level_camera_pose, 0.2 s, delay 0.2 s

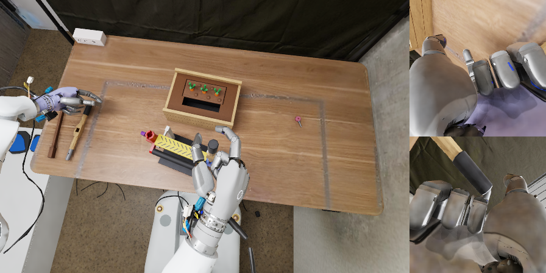R 8 425 122, -37 24 90, -93 1 -38, 32, tips -64 -139 231, -60 -180 231, -30 -142 132, -10 -145 128, 10 -152 121. L -413 756 340, 82 53 -20, -33 74 59, 36, tips -58 150 216, -56 196 217, -24 158 120, -4 160 116, 15 166 107. Camera 882, 0 96 27, 100 0 0
R502606280463524590407501462032t500500500i500500500m500500500r500500500l500500500 L397689335582553480467574559036t500500500i500500500m500500500r500500500l500500500

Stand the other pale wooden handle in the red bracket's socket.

R502607280464525590407500462035 L377702343555584498420553528038i500499500
